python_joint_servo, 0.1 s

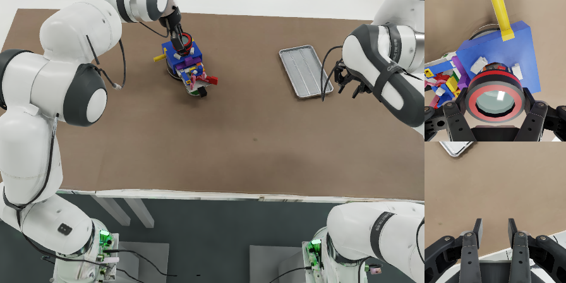R joints 1 -32 1 -139 1 108 25, 383 -384 248, 0 0 -100, -37 -93 0, 38. L joints -30 24 7 -93 -19 123 -109, 646 122 138, 4 -26 -97, 99 15 0, 73. Camera -181 9 1031, 44 0 -90, 3 -100 2
right.servo_j([0.019, -0.556, 0.012, -2.432, 0.010, 1.882, 0.431])
right.gripper.move(0.038)
left.servo_j([-0.524, 0.422, 0.130, -1.619, -0.339, 2.146, -1.903])
left.gripper.move(0.073)

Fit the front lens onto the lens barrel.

left.servo_j([-0.523, 0.426, 0.126, -1.646, -0.351, 2.189, -1.887])
left.gripper.move(0.032)
